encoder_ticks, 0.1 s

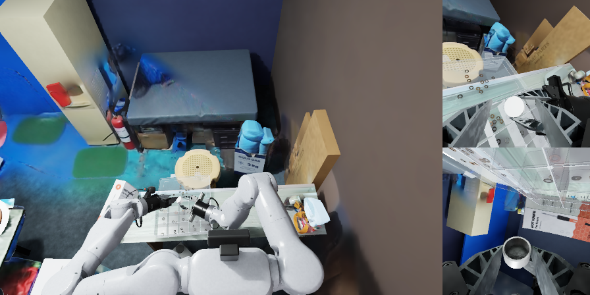R joints 2 -106 -70 -91 -92 57 45, 375 215 127, 44 89 -14, -89 42 -19, 30. L joints 144 -13 -119 -111 -86 27 -24, 372 248 167, 51 -64 -58, -42 -77 48, 53. Camera -133 9 1284, 57 1 -82, -2 -100 -2
2068,836,1251,1017,996,2699,2557,30,3685,1905,689,779,1068,2353,1781,53

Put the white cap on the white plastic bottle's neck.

2063,866,1251,1028,931,2680,2556,19,3677,1946,716,806,1035,2339,1751,52
